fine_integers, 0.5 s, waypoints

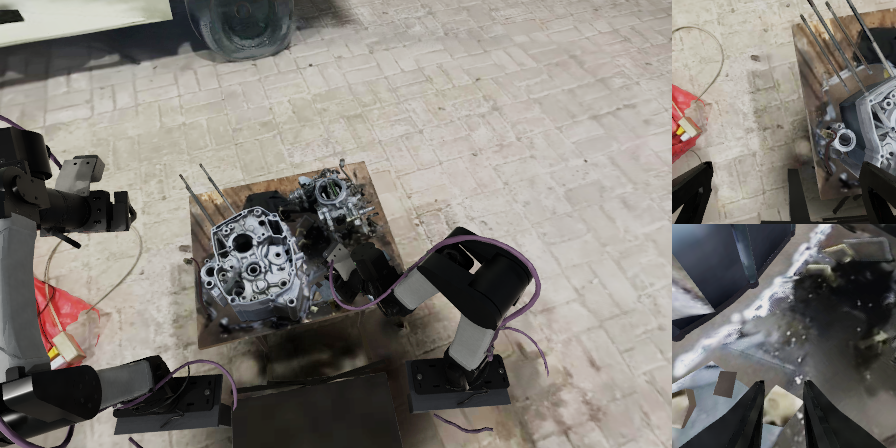R 258 -52 16, 48 61 -63, 79 -62 -1, 24. L 271 360 303, 46 1 -89, 2 -100 0, 90. Camera -118 -36 872, 52 -4 -85, -7 -100 0
25770,-5239,1569,-22813,-11041,-10859,2402,27133,35962,30299,-30479,-234,-7409,8960

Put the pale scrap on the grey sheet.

25556,-3874,4113,-21828,-11115,-11589,2138,27129,35963,30307,-30478,-233,-7409,8960
